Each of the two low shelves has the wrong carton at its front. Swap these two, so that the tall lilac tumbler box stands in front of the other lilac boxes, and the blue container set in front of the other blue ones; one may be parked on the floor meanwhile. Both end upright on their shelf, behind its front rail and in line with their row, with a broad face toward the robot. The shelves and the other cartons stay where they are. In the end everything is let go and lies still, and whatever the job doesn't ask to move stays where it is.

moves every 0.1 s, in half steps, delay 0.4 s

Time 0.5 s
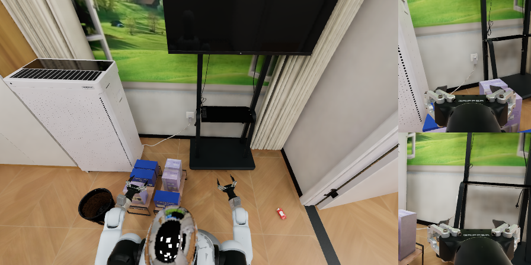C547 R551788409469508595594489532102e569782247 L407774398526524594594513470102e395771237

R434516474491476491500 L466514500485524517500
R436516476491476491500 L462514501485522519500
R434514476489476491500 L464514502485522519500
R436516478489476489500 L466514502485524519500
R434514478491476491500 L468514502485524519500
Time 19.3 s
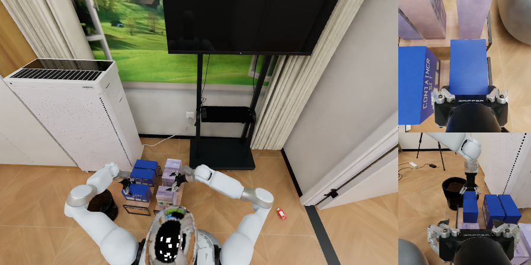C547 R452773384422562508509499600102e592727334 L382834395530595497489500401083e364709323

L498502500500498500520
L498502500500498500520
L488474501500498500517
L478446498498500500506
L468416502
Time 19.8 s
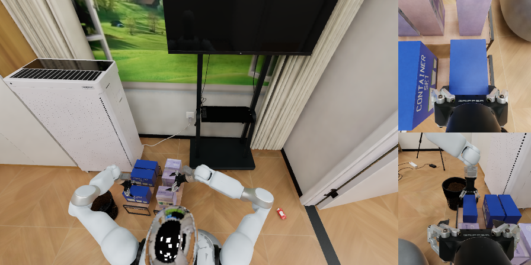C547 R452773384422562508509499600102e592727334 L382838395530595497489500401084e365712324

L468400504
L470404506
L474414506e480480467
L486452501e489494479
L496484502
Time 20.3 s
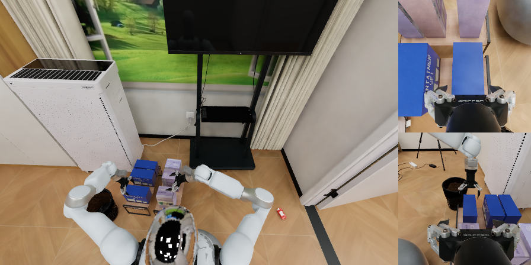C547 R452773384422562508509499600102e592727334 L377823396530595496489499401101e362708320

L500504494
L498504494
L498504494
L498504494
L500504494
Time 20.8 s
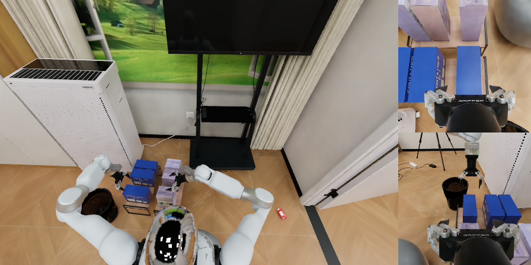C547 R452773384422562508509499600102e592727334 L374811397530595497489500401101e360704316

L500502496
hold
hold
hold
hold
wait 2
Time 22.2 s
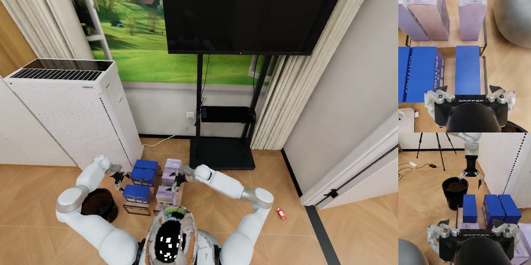C547 R452773384422562508509499600102e592727334 L374812396530595496489499401101e359704316

done
